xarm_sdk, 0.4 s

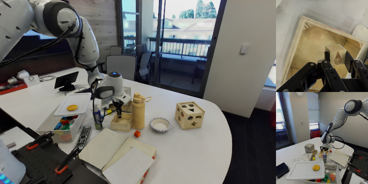R 615 -23 79, 20 14 -97, 74 63 24, 32. Camera -8 -532 643, 78 45 -44, 49 -87 -1
arm.set_servo_cartesian([615.4, -23.4, 79.3, 166.0, 1.2, 130.0])
arm.set_gripper_position(307)

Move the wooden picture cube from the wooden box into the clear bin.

arm.set_servo_cartesian([475.4, 17.1, 160.8, 169.3, -3.4, 146.7])
arm.set_gripper_position(70)
